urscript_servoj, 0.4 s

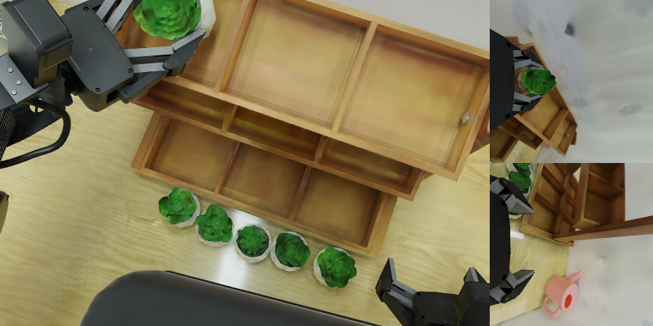R joints 57 -8 -3 -141 -6 29 5, 256 -224 146, 79 14 -59, 15 -99 -3, 107. L joints 13 18 8 -161 4 60 -37, 393 152 427, 79 -57 -22, -61 -77 -19, 57. Camera 154 16 906, 22 6 -97, 26 -97 0
servoj([0.9900, -0.1480, -0.0523, -2.4612, -0.1134, 0.5053, 0.0853]) # right
rq_move(0) # right
servoj([0.2305, 0.3193, 0.1408, -2.8060, 0.0723, 1.0488, -0.6515]) # left
rq_move(119) # left

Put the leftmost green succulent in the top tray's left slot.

servoj([0.0798, 0.3534, -0.0485, -2.7665, -0.1306, 1.2669, -0.7028]) # left
rq_move(147) # left
